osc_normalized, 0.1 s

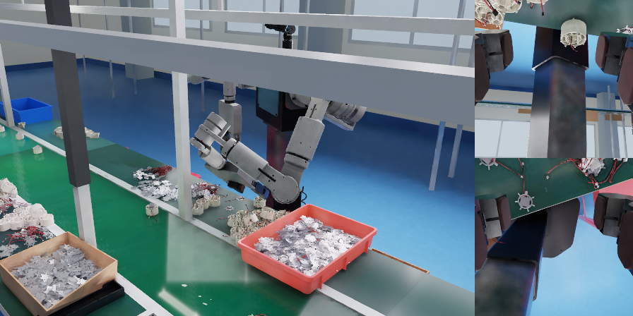R 224 -86 162, -1 0 -100, 8 -100 0, 101. L 214 170 120, -63 -41 -66, 55 -83 -1, 102. Camera 857 1739 889, -32 -88 -34, -94 34 0

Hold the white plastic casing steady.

[-0.040, 0.088, -0.090, 0.003, 0.000, 0.008, -1.00, -0.048, -0.025, -0.033, 0.009, -0.007, 0.003, -1.00]
